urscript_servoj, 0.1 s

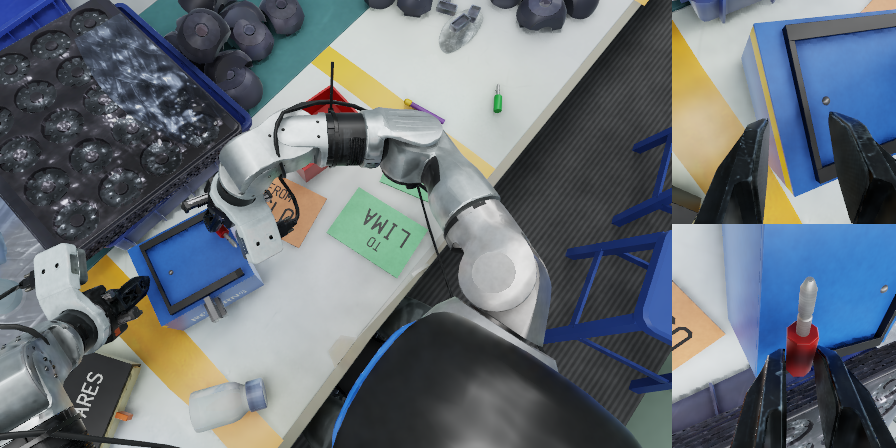R joints -69 -42 47 13 -24 -30 68, 346 -43 119, 29 37 -88, 26 85 45, 13. L joints -89 49 -60 34 -70 72 -35, 374 89 127, 22 -53 -82, -58 -75 32, 30. Camera 102 10 690, 18 -25 -95, -82 -57 0
servoj([-1.2095, -0.7395, 0.8140, 0.2196, -0.4234, -0.5177, 1.1854]) # right
rq_move(213) # right
servoj([-1.5576, 0.8482, -1.0543, 0.5980, -1.2137, 1.2561, -0.6075]) # left
rq_move(163) # left

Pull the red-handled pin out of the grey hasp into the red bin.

servoj([-0.9793, -0.9037, 0.6178, 0.2160, -0.3824, -0.3174, 1.1315]) # right
rq_move(255) # right
rq_move(162) # left
